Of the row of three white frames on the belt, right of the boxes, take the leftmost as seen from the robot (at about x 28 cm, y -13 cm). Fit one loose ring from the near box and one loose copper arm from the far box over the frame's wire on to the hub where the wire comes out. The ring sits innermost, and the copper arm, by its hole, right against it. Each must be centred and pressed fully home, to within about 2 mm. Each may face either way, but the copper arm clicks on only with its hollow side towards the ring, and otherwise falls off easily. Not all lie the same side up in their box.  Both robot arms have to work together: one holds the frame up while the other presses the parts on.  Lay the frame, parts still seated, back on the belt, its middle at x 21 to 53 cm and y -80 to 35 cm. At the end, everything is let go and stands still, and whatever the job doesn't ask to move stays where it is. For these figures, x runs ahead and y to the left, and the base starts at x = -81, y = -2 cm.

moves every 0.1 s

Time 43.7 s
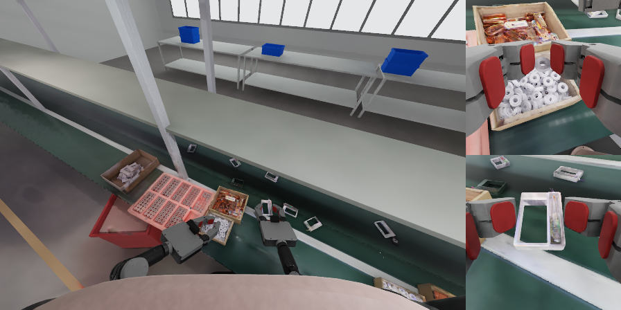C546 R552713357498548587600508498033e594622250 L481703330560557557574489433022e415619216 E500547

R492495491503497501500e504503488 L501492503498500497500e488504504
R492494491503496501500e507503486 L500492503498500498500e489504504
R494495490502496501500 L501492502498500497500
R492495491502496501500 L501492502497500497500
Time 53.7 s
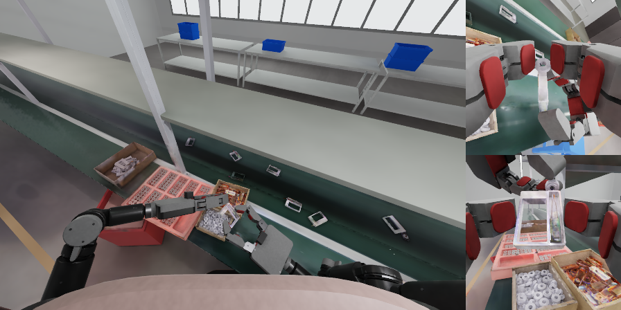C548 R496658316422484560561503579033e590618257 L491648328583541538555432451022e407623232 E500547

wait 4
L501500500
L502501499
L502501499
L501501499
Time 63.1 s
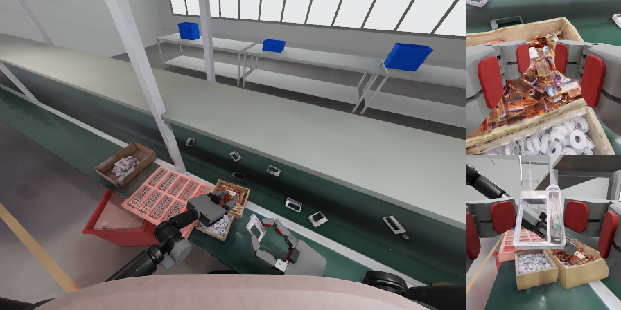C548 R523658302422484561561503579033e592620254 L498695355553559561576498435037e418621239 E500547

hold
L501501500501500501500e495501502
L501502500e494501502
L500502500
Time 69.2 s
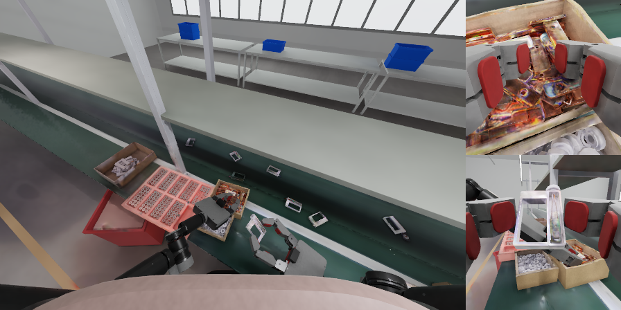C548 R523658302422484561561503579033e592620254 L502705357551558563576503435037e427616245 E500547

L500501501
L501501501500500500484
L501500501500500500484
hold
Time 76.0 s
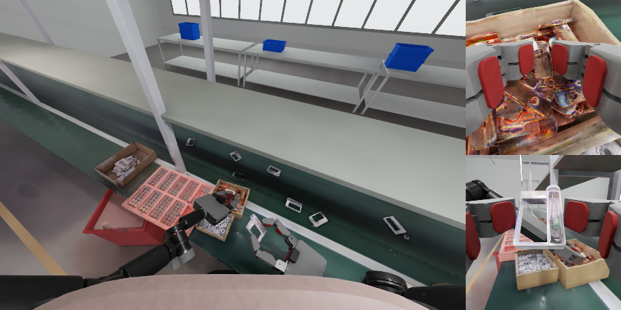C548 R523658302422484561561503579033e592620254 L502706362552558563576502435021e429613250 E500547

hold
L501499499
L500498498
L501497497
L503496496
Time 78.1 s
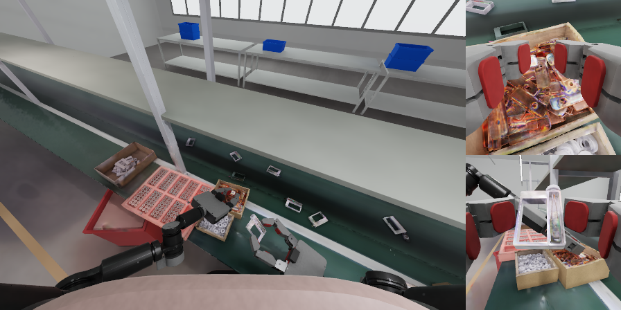C548 R523658302422484561561503579033e592620254 L501695360550559564577504436035e408620252 E500547

L500506500
L499505499500498500500
L499504499
L500502499
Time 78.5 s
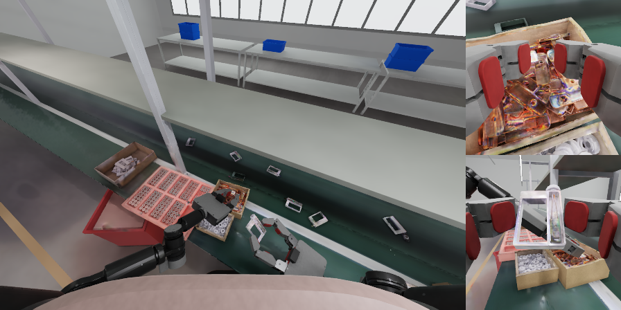C548 R523658302422484561561503579033e592620254 L501698360549559565578504438035e412620250 E500547

L500502500
L500503500
L499503500500499500500
L499503500
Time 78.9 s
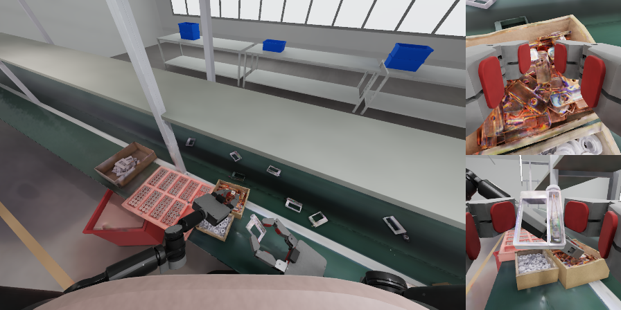C548 R523658302422484561561503579033e592620254 L501699360548559565579504438035e414620249 E500547

L500503499500499500500
L499502500
L499502500500499500500e499499502
L500502500
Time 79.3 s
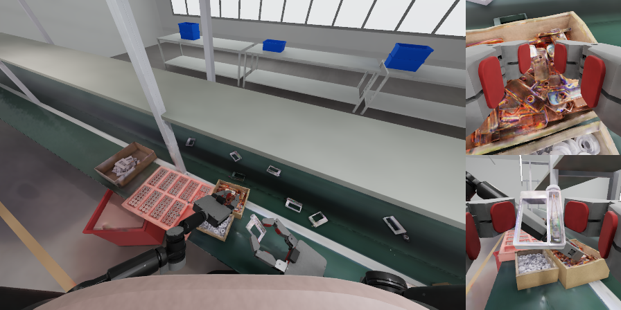C548 R523658302422484561561503579033e592620254 L501700359548559566580503439035e415620248 E500547

hold
L499501500500499500500
hold
L500501500
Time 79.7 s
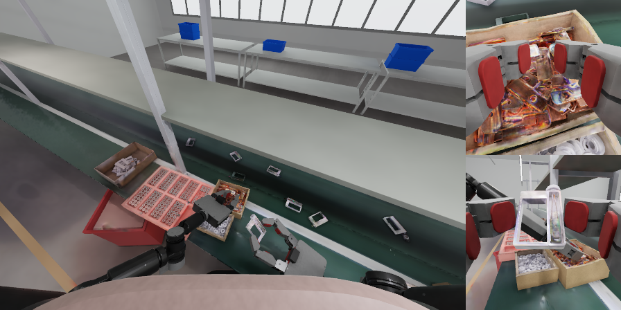C548 R523658302422484561561503579033e592620254 L500701360547558566580504440035e416619248 E500547

L500502500
L499502500499499500500e497499504
L499502500e496499505
L502501499
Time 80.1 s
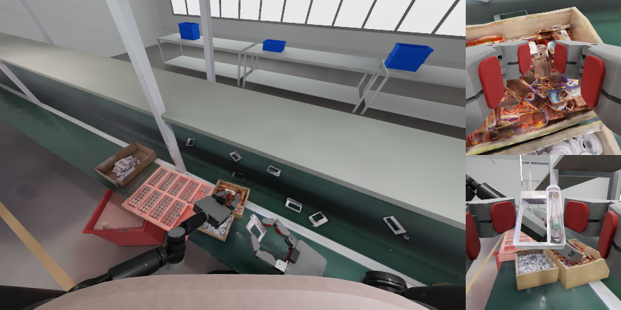C548 R523658302422484561561503579033e592620254 L500702359546559566580503440035e416619249 E500547

hold
hold
hold
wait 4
L501500500
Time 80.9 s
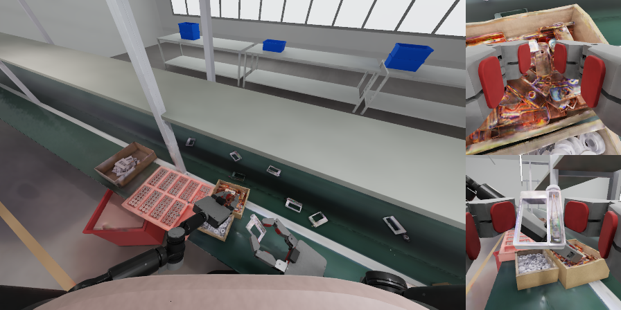C548 R523658302422484561561503579033e592620254 L500703359546559566580503441035e416619249 E500547

L501501501
L501501502
L501501502
hold
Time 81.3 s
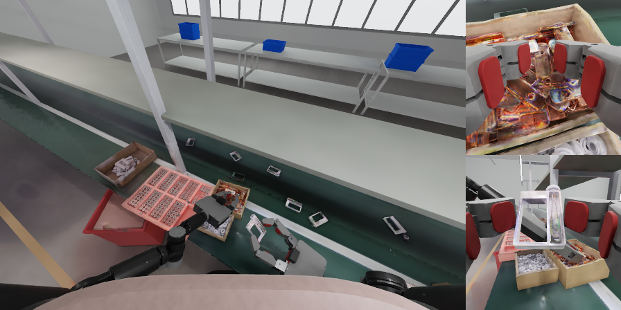C548 R523658302422484561561503579033e592620254 L501703360546559566580503441035e417618250 E500547

L501501501e494498509
L502502501e492498512
L502501501
L501501502
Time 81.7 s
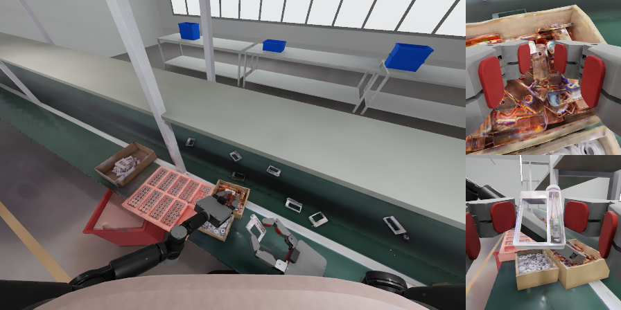C548 R523658302422484561561503579033e592620254 L502703360547559566580503441035e415618253 E500547

hold
L500501500
L500502500
hold
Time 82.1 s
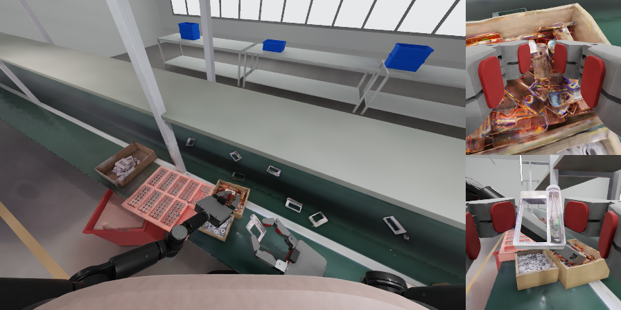C548 R523658302422484561561503579033e592620254 L502704361546559566581503441035e415617255 E500547

L500501500
L500502499
hold
L500501500e496497508
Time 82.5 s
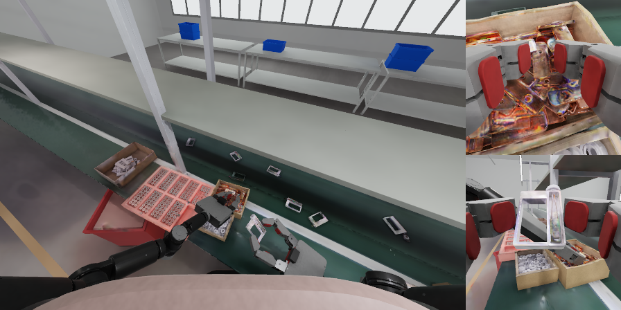C548 R523658302422484561561503579033e592620254 L502705360547559566581503441035e414617256 E500547

L501502500e496497510
hold
L500501500
hold
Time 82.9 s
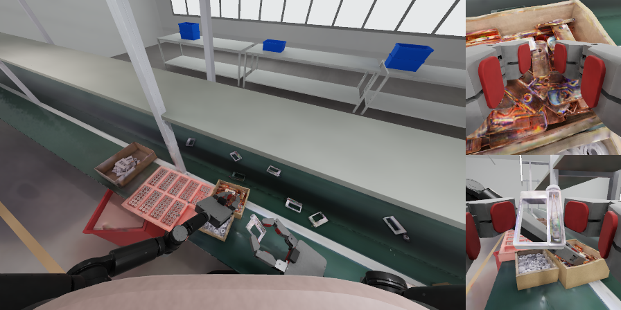C548 R523658302422484561561503579033e592620254 L502705360547559566580503441035e413616259 E500547

hold
L501501500
L501503500
hold
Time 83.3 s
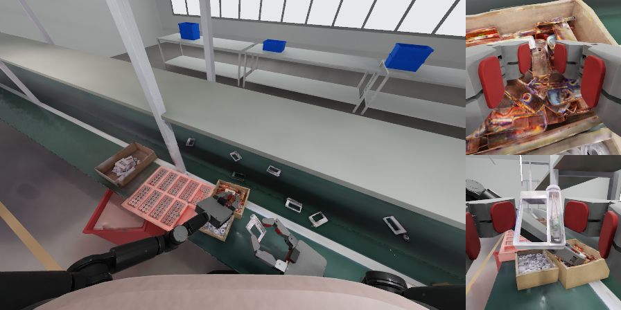C548 R523658302422484561561503579033e592620254 L502706360547559566580503441035e413615260 E500547

L500501500
hold
hold
L500502500
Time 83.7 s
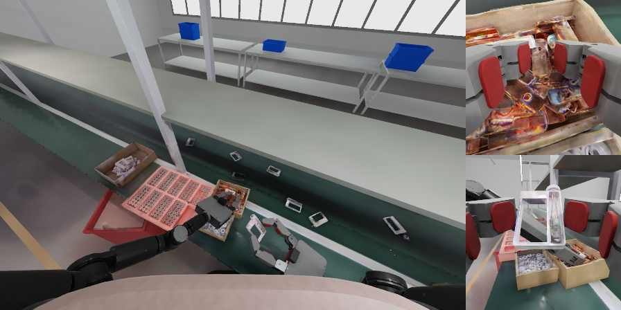C548 R523658302422484561561503579033e592620254 L502706360547559566580503441035e413615261 E500547

L500503500
hold
hold
hold
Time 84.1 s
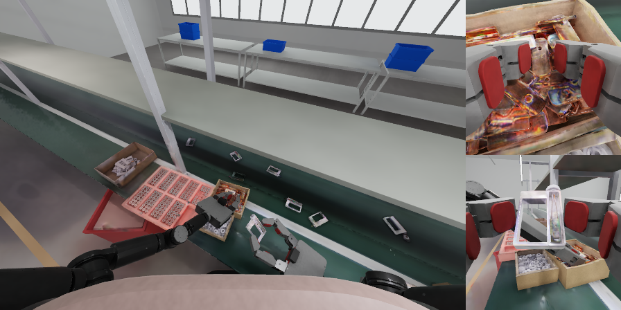C548 R523658302422484561561503579033e592620254 L502707361547559566580503440035e413614263 E500547

hold
hold
L500500500500500500486
L499500501500500500486
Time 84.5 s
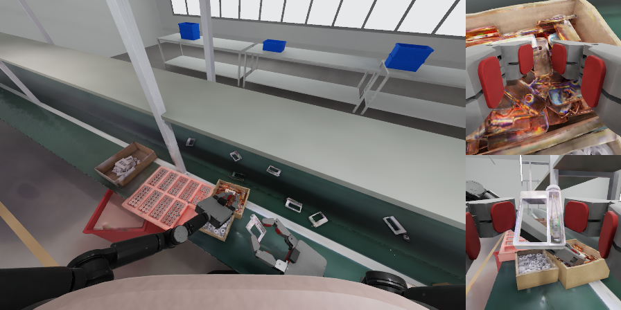C548 R523658302422484561561503579033e592620254 L502707361547559566580503441022e413614263 E500547

hold
hold
hold
hold
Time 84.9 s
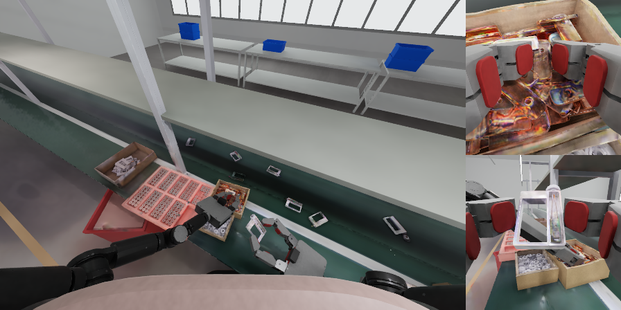C548 R523658302422484561561503579033e592620254 L502707361547559566580503441022e413614263 E500547

hold
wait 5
L501499499
L502498499
L503497498
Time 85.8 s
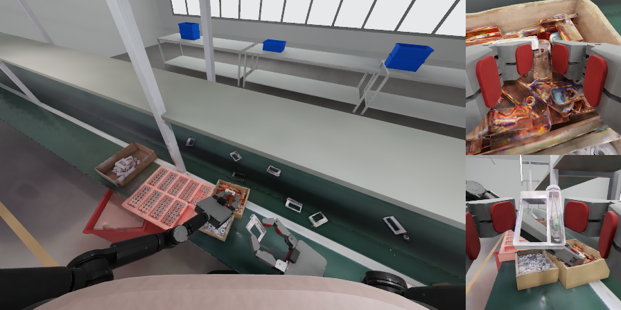C548 R523658302422484561561503579033e592620254 L501707361546559566580504440022e413615262 E500547

L503495497
L502491498
L501488498
L500486497
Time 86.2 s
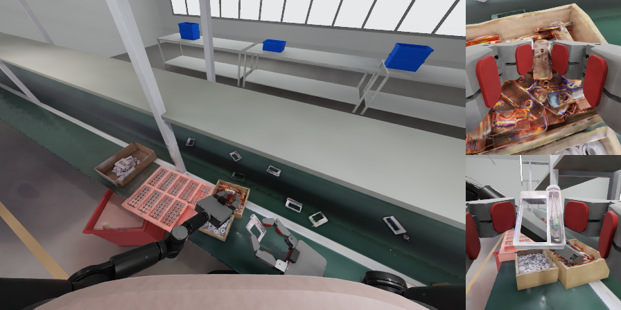C548 R523658302422484561561503579033e592620254 L502702360546559566580504440022e414618255 E500547

L500486497
L502485497e488503500
L501485497e487502503
L502488497
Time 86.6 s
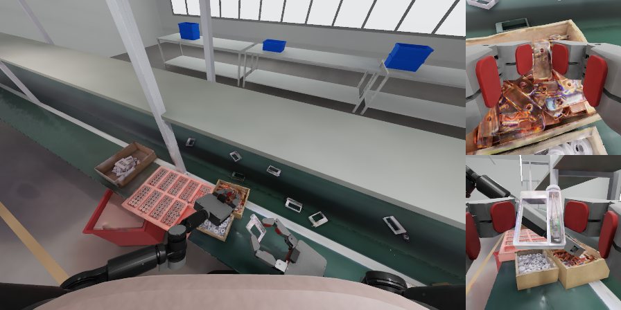C548 R523658302422484561561503579033e592620254 L502696360546559566581503441022e411619253 E500547

L501491498
L500495500
L501498500
hold
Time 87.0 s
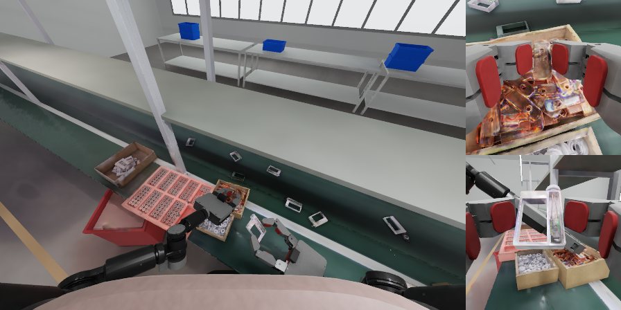C548 R523658302422484561561503579033e592620254 L502695359546559566581503441022e409619253 E500547

hold
L498495498499500499500
L497491496498501498500
L496490495498501498500
L496487496498500497500e489502496
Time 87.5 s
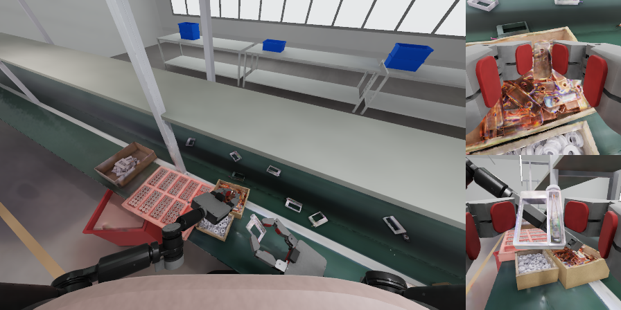C548 R523658302422484561561503579033e592620254 L501691358548559564580499440022e404620254 E500547

L496487495497501497500e490502495
L495489495497501497500
L495488495497500497500
L495488495497501497500
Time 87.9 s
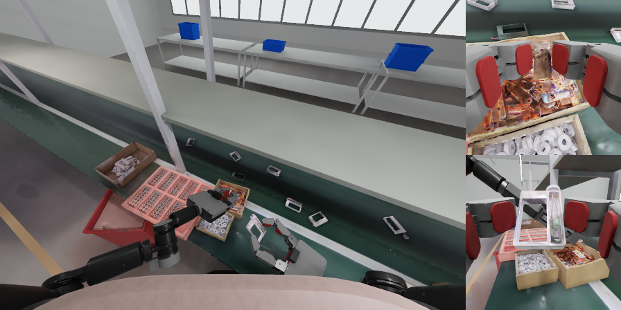C548 R523658302422484561561503579033e592620254 L499686356552560561580492440022e399620254 E500547

L496487495497501497500e491501496
L494488495498501498500e495502493
L497490496498500497500
L497490496498500497500
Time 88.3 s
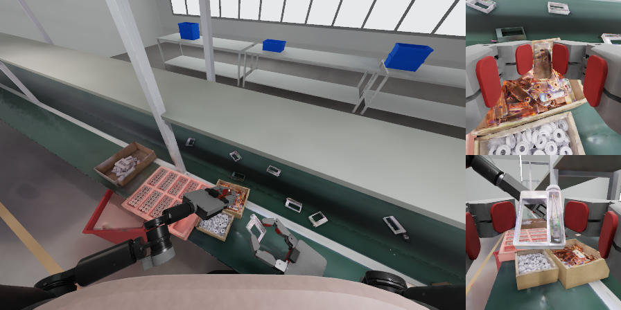C548 R523658302422484561561503579033e592620254 L497681354555560559579487440022e395620253 E500547

L496488495497501497500
L495488495497501498500
L495487495498501498500e497501494
L497490496498501498500e503503490
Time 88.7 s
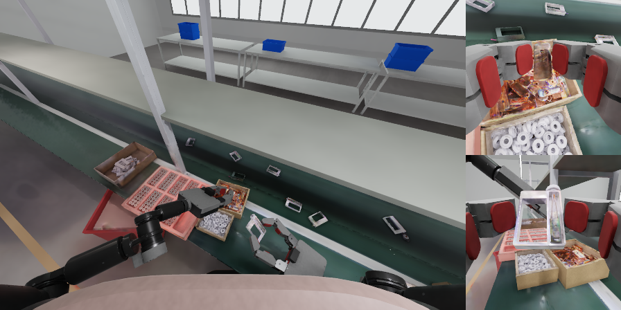C548 R523658302422484561561503579033e592620254 L494677352557561555577483439022e391619254 E500547

L497490496497500497500
L496488496497500497500
L495488495497500497500
L496487495498501497500
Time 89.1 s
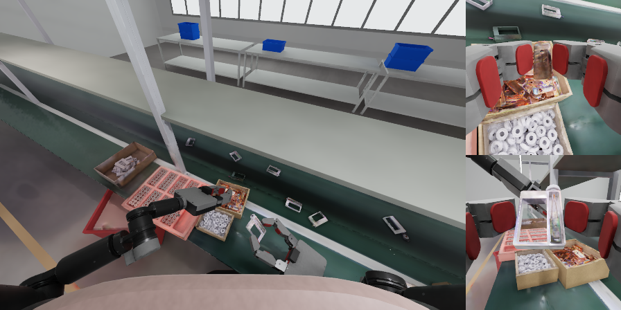C548 R523658302422484561561503579033e592620254 L493672350560560552576476440022e388619254 E500547

L497490496e498501495
R499500500 L497490495498501498500e501502494
R499499501 L497489494496500496500
R499499501 L496488494497501496500
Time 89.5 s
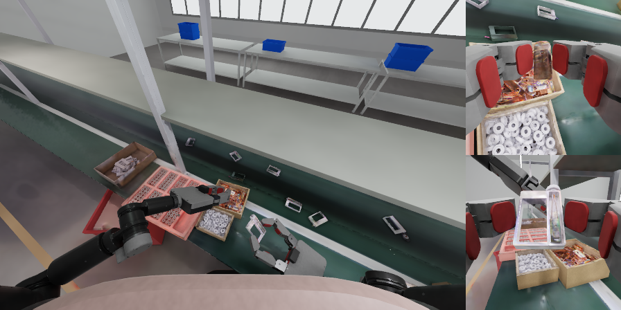C548 R522658302422484560561503579033e592620254 L492668347563560549575471440022e386619253 E500547

R498500500 L495488494497501497500
L496491496e497499498
R497500502 L498490495498501498500e498500497
R495500504 L498488493497501496500
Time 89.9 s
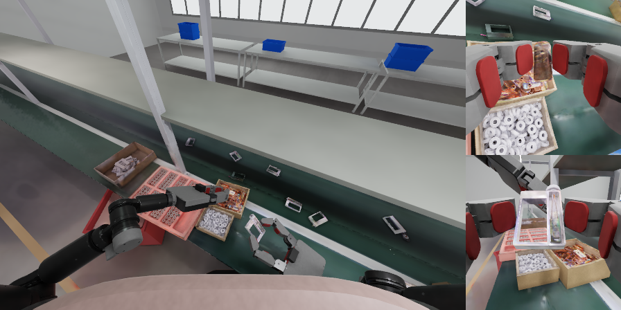C548 R522659302422484561561503579033e591619255 L490664345566559546573465441022e383618253 E500547

R494499504 L497487493497501496500
R494499503 L496489492497501497500
R495499502 L497491495498500498500
R494499503 L498490495498500497500
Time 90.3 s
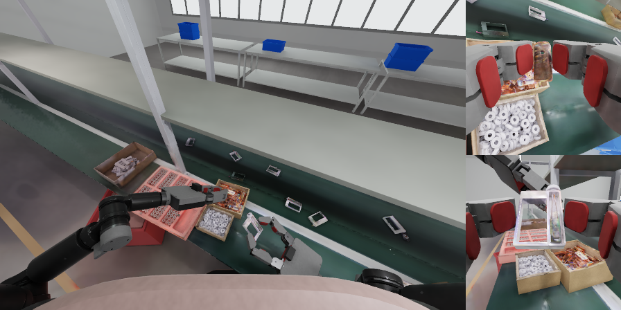C548 R519658304422484561561504579033e590619255 L489659342569558543571460442022e379616254 E500547

R492500505 L497489493497501497500
R492500505 L496489493497501497500
R492499505 L496488493497501496500
R493499504 L497491495498501498500
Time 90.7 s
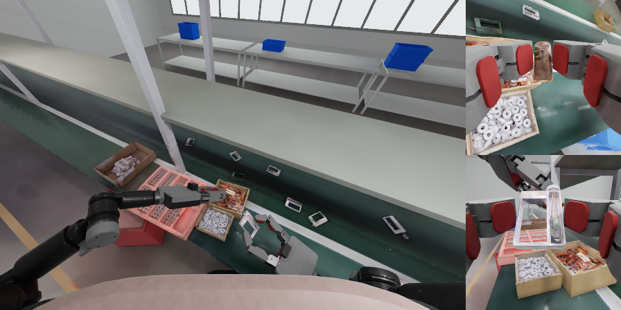C548 R516658306422484560561504579033e588618256 L487655339572557540568453443022e374614254 E500547

R493500504 L497490495498501498500
R492500504 L497488493497501497500
R492499504 L496488493497500497500
R492499505 L496488493497500497500
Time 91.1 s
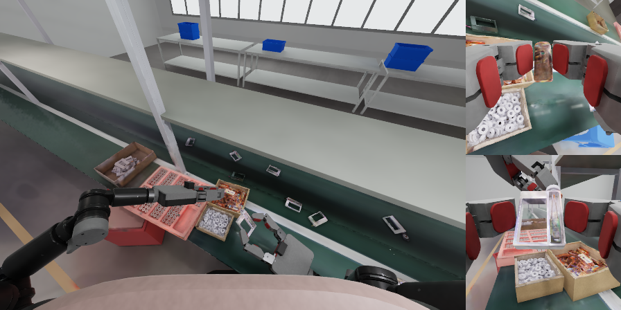C548 R513659307422484560561504579033e587618257 L486650337575555537566448445022e371612255 E500547

R493499504 L497491495498501497500
R493499504 L497491495498501497500
R492499505 L497489493497501497500
R491499505 L497488493497501497500e485489503
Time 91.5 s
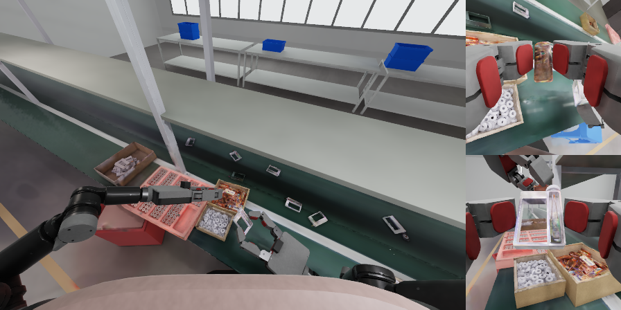C548 R509659309422484560561504579033e586617258 L484646334578553534562443447022e367610256 E500547

R491500505 L496488494498501497500e484489502
R494499503e505500501 L497492494499501498500
R494499504 L498493495498500498500
R493500506 L499493494498500498500
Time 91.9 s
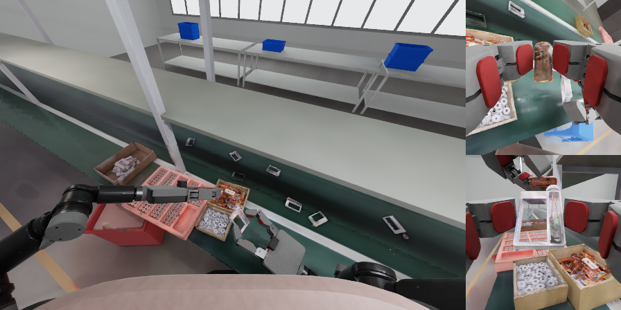C548 R506658311422484560561504579033e587617258 L483643332580552532560439448022e362606256 E500547

R492499505 L500494494498501498500
R492499504 L500495495498501498500e491492502
R493499503 L499495497499501498500
R494499503 L501497497
